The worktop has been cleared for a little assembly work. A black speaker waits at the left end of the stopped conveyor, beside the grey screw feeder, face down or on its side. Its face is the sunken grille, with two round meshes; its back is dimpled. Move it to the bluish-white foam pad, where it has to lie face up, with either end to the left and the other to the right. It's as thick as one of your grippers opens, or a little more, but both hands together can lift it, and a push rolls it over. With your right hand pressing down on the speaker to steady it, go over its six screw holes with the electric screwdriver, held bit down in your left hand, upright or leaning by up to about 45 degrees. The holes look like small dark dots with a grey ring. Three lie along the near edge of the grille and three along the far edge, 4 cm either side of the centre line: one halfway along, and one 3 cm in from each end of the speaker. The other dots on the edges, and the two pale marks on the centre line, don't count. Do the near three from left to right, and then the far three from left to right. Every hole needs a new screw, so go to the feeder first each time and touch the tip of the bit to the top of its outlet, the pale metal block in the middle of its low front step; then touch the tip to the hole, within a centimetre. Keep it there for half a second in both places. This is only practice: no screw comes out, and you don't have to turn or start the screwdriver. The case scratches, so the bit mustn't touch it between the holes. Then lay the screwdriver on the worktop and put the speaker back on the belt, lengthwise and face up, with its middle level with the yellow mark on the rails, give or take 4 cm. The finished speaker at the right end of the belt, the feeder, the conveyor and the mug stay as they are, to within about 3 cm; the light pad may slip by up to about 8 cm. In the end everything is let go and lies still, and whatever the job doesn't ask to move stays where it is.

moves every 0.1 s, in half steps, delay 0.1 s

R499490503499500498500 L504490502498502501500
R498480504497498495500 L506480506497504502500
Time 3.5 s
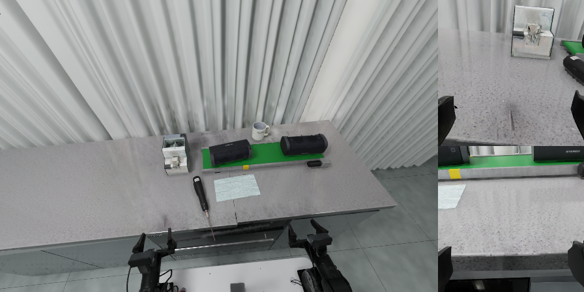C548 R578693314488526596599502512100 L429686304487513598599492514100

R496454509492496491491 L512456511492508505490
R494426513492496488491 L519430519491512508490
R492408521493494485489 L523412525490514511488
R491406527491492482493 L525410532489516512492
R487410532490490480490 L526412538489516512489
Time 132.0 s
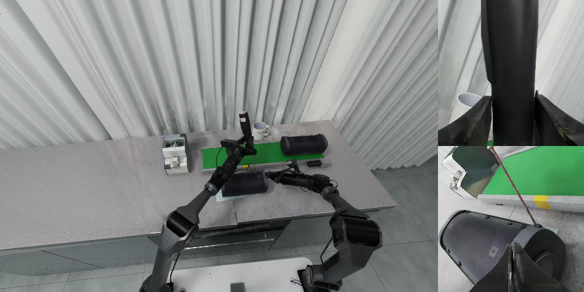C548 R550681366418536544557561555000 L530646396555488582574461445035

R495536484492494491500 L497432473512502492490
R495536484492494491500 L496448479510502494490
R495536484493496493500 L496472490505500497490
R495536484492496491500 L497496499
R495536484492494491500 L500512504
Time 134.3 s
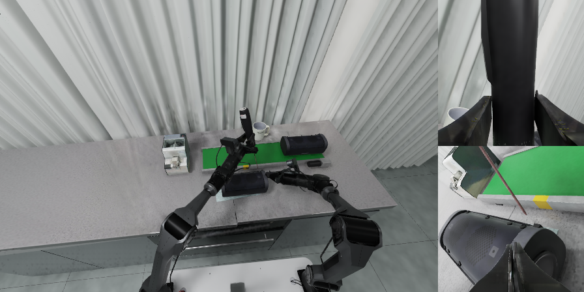C548 R550681366418536544557561555000 L530639393555481581572461442035

R495536484493496493500
R495536484492496491500
R495536484492494491500
R495536484492494491500
R495536484493496493500 L500500500498502501490
R495536484493496493500 L499500498496502500490
R495536484492494491500 L500504500493502500490
R495536484492494491500 L502508499491502501490
R495536484492496491500 L500510500489500502490
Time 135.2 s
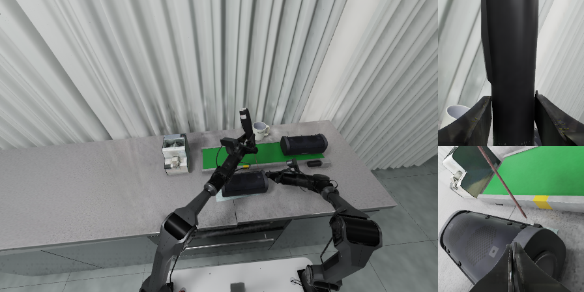C548 R550681366418536544557561555000 L530640393556483581571459442035

R495536484492496491500 L500510500489500502490
R495536484492494491500 L500510500491500501490
R495536484492494491500 L500508500491500501490
R495536484493496493500 L498512501488502500490
R495536484493496493500 L500500500500500500490
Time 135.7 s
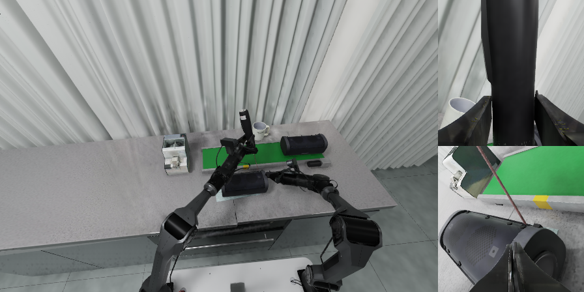C548 R550681366418536544557561555000 L530642393556486582571458444035

R495536484492494491500 L500500500
R495536484492494491500
R495536484493496493500
R495536484492496491500 L502502499498500501490
R495536484492494491500
R495536484492494491500
R495536484492496491500
R495536484492496491500
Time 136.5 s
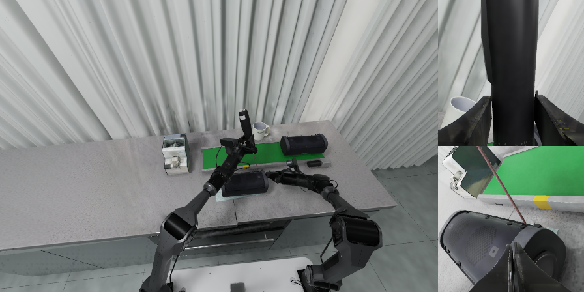C548 R550681366418536544557561555000 L530642394556486582571457444035

R495536484493494493500
R495536484492494491500
R495536484492494491500
R495536484492496491500
R495536484493496493500
R495536484492494491500 L501492497500500500490
R495536484492494491500 L501482494503500501490
R495536484493496493500 L500458488507500500490
R495536484493496493500 L495434482513500501490
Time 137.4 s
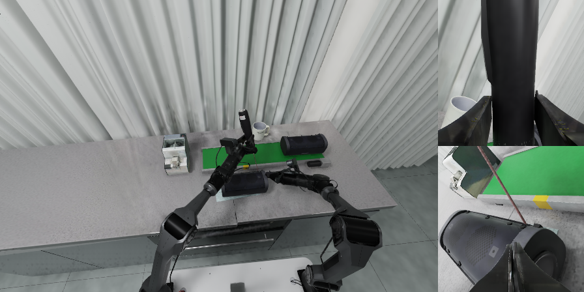C548 R550681366418536544557561555000 L530642394556487582572457445035

R495536484492494491500 L484416482513500501490
R495536484492494491500 L471400485512498500490
R496530486493496493500 L460412492499496503490
R498526485493496493500 L451432501488492508490
R501514487494496494500 L439468508474490512490
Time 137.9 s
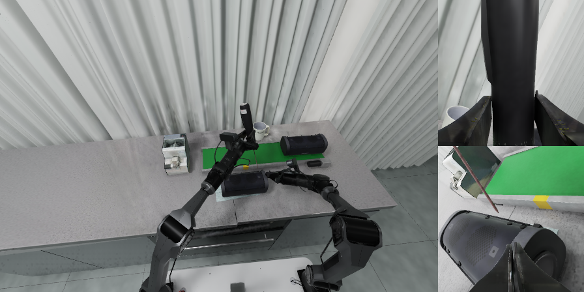C548 R550681366418536544557561555000 L528629391556490582573460445035

R505500490496498498500 L436496512465490515490
R509486492499498498500 L433520507458488515490
R510474494502498499500 L433530502456488516490
R520464494504500500500 L429538496458486515490
R528452496507500500500 L427540490462486515490
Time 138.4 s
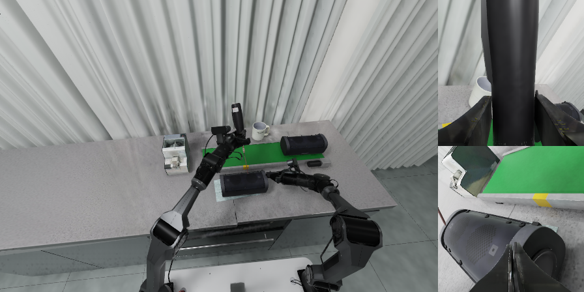C548 R551681366418537543557563554000 L518634391551519584581456461035

R537448491510502496500 L428542484464486511490
R542450485509504492500 L432546482467486512490
R527470476510496482500 L434558483469486510490
R510486470510486475500 L437570483470486512490
R493500467513484465500 L439576482470486512490
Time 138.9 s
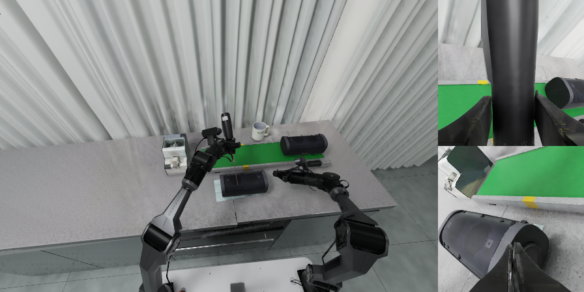C548 R558677364421541545561558554000 L506642385543543580586455478035

R487506465516484459500 L439580482470486512490
R487508468520486454500 L439578479470486512490
R491512470521488451500 L439578479471486511490
R497512476524490452500 L439578475471486511490
R503510482525492451500 L438580473470486512490
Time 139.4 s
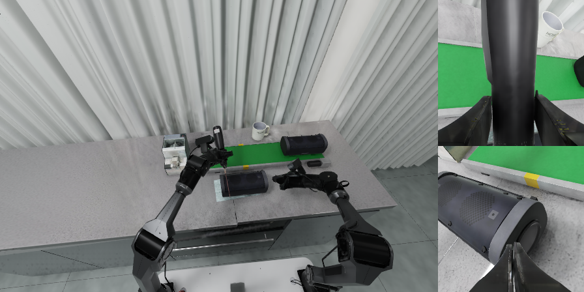C548 R556679358430558541567535565000 L496654378534560572590458492035

R509504487529492453500 L438584470470486512490
R512500490531494452500 L440586469470486512490
R516494495534494452500 L441590467468486513490
R518490498537494453500 L440592465468486513490
R522486505539494456500 L439594463466484514490
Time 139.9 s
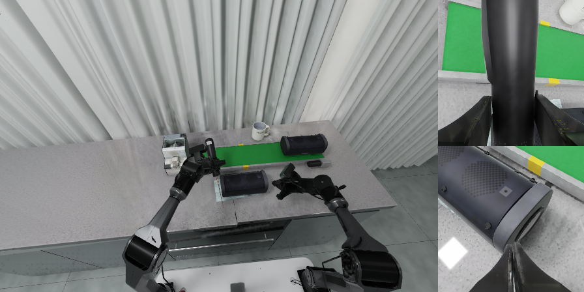C548 R555681352444570545566505575000 L487665370527572564592462504035

R523480509538496459500 L439596460466484514490
R522480512533498467500 L439596456465484515490
R520480516528500473500 L437596453465484515490
R519484519521504482500 L436598448463484516490
R518486521517506487500 L435598446463484516490
